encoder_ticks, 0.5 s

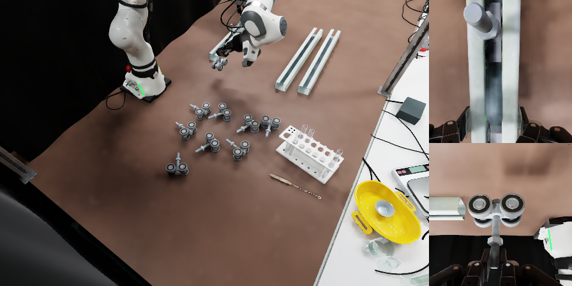R joints 27 20 1 -121 22 88 17, 253 -275 151, -83 -2 -56, 2 -100 1, 12. L joints -21 4 -41 -166 19 169 10, 138 220 28, 0 1 -100, -100 -1 0, 57. Camera 843 -1145 870, -36 46 -81, 84 54 -7
2355,2278,2057,672,2302,3052,2237,12,1806,2099,1586,157,2259,3970,2159,57

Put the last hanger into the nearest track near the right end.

2415,2237,2118,503,2395,3209,2251,0,1806,2099,1586,157,2259,3970,2159,30
